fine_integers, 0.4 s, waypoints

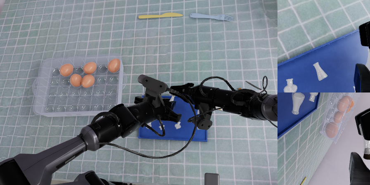R 284 72 121, 33 88 -33, -19 40 90, 19. L 252 90 107, 48 -42 -77, -47 -86 19, 15. Camera -30 7 863, 38 21 -90, 6 -98 -21
28426,7187,12064,423,22848,15308,1947,25208,9028,10688,26181,-5683,8386,1450

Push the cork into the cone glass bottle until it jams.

29848,6873,12464,174,22557,14809,1392,24996,9215,10488,26219,-5723,8316,854
